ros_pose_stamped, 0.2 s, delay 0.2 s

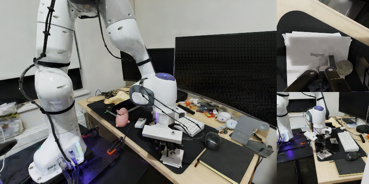R 226 -349 24, 1 1 -100, -26 97 1, 33. Camera -214 -557 488, 75 56 -35, 59 -81 -4
pose: {position: {x: 0.2259, y: -0.3486, z: 0.0238}, orientation: {x: -0.130, y: 0.991, z: 0.003, w: 0.006}}
gripper: {position: 0.0326}

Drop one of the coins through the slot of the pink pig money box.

pose: {position: {x: 0.2259, y: -0.3487, z: 0.0241}, orientation: {x: -0.130, y: 0.992, z: 0.001, w: 0.001}}
gripper: {position: 0.0170}
